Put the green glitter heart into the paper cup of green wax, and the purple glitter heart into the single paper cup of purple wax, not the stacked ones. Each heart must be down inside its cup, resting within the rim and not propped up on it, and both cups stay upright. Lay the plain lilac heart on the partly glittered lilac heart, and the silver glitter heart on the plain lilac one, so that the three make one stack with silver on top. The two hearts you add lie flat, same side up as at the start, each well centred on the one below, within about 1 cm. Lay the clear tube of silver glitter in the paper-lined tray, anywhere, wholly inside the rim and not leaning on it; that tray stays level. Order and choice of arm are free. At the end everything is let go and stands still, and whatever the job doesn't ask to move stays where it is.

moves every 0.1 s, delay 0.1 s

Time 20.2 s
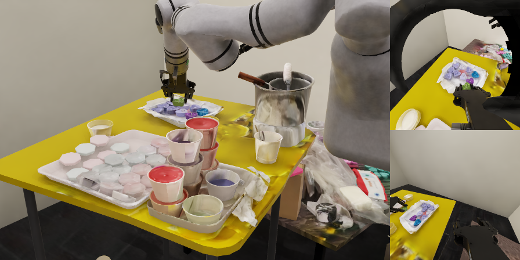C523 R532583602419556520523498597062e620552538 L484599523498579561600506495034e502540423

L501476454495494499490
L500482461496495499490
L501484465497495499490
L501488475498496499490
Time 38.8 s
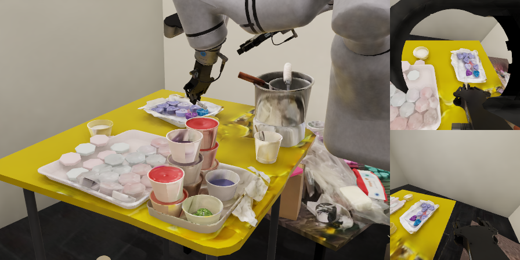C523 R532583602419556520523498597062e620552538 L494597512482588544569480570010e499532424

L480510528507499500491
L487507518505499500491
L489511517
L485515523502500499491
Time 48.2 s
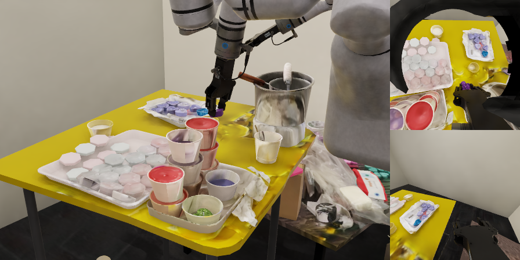C523 R532583602419556520523498597062e620552538 L509593482489597522563490577034e494522417

L513499471496495496490
L516499465495495495490
L509499477497497497490
L508500477497498497490
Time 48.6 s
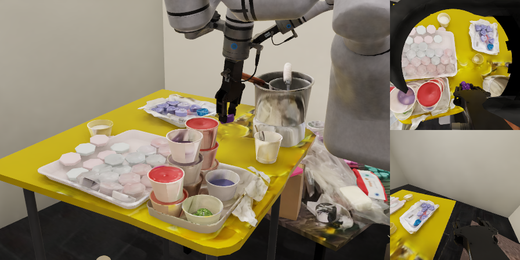C523 R532583602419556520523498597062e620552538 L514593471493598516557491581034e492522413

L510501470497497496490
L512501464496497496490
L507501475497498498490e497507489
L503502475e497509484
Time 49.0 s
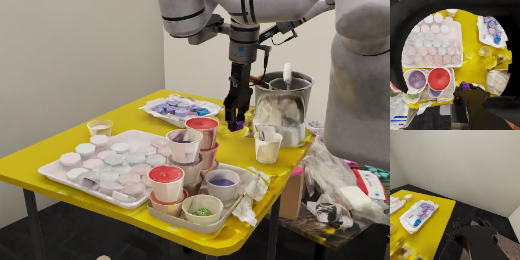C523 R532583602419556520523498597062e620552538 L518593461497599512554491584034e491523408

L502503468
L502504461499499499490
L500503474
L493503476
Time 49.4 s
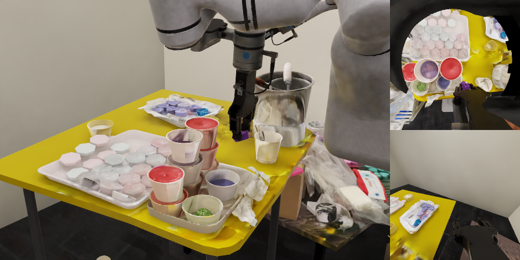C523 R532583602419556520523498597062e620552538 L519594448498599511553492584034e489526398

L488503474
L487505472
L489504478
L493502486
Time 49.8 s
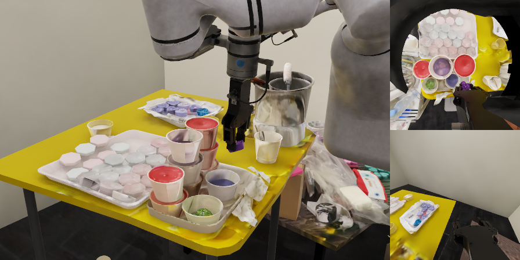C523 R532583602419556520523498597062e620552538 L515595439498599511553491584034e489527388

L493502490
L493502492
L493502492
L494501493
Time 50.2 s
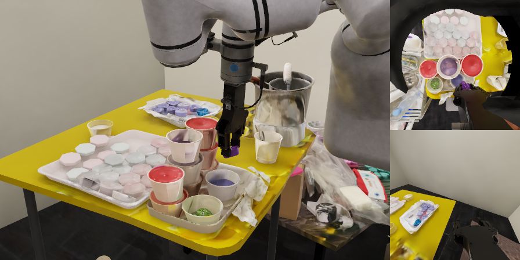C523 R532583602419556520523498597062e620552538 L513596435498599511553492584034e490527382

L494501494
L494501495
L495501495
L495501496
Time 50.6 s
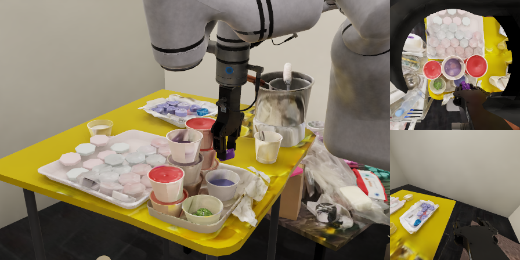C523 R532583602419556520523498597062e620552538 L510596433498599511553492584034e490527377

L497501497
hold
hold
hold
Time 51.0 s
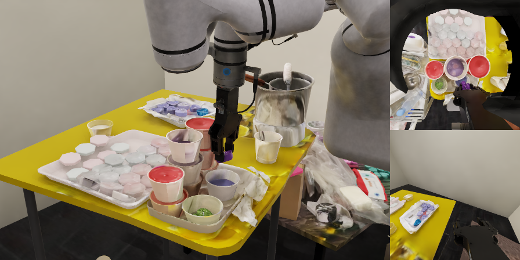C523 R532583602419556520523498597062e620552538 L510596432498599511553491585034e491528376

hold
L497510503
L495519504
L498522504
L500520503
L501511502
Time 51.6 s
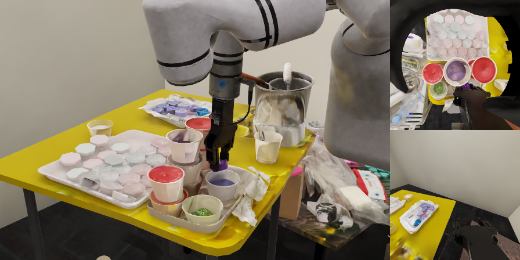C523 R532583602419556520523498597062e620552538 L507604433497599511553492584034e492532375

L502510501
L501511501
L502509501
L501506501
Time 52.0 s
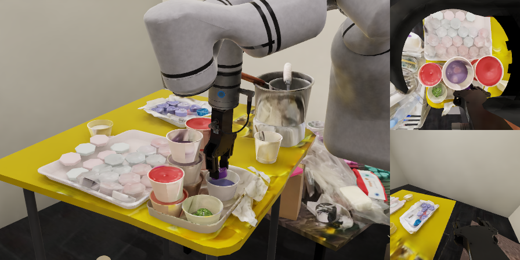C523 R532583602419556520523498597062e620552538 L507607433498599511553492585034e493534375

L501506501
L501504500500500500514
hold
hold
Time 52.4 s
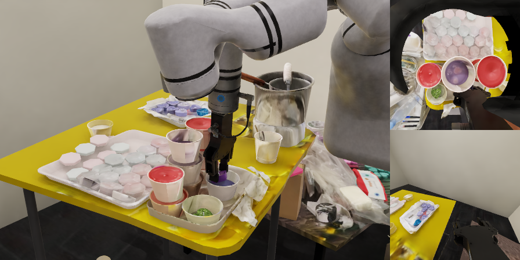C523 R532583602419556520523498597062e620552538 L507608434497599511553492585038e493535374

L502500500500500499493
L502501500500500499491
L501501499500500500493
hold
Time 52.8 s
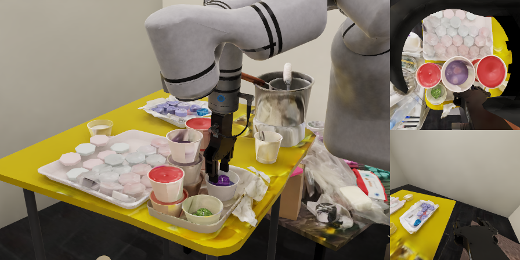C523 R532583602419556520523498597062e620552538 L507609434498599512553491584038e493536374

hold
hold
hold
L501493500
L501487500
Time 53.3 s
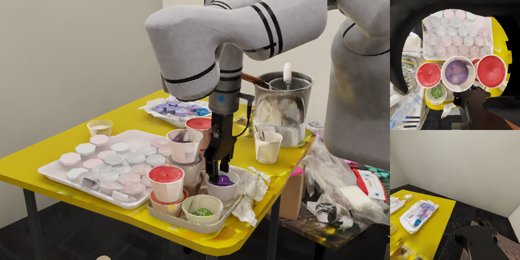C523 R532583602419556520523498597062e620552538 L508608433498599512553491585037e493535374

L499490501
L498496500
hold
hold
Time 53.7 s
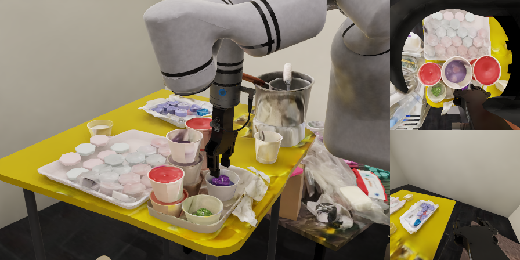C523 R532583602419556520523498597062e620552538 L508606434498599512553491584037e492533375

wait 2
L503483497
L506466495
L510456491496501498525
L515452487493501496525
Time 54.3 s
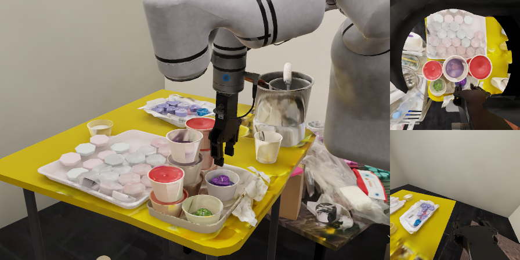C523 R532583602419556520523498597062e620552538 L511597432500599511552491585041e491528376

L515457488493501496516
L514464488493501496500
L507480494495500498500
L500494500
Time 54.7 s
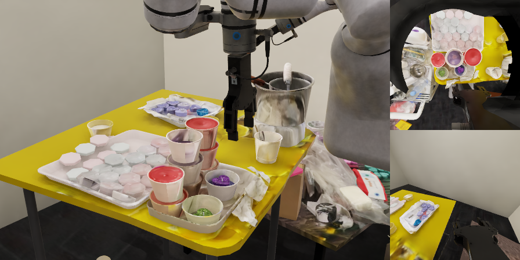C523 R532583602419556520523498597062e620552538 L517580427506600500552496585060e488515382

Le500495498
Le500496497
hold
hold
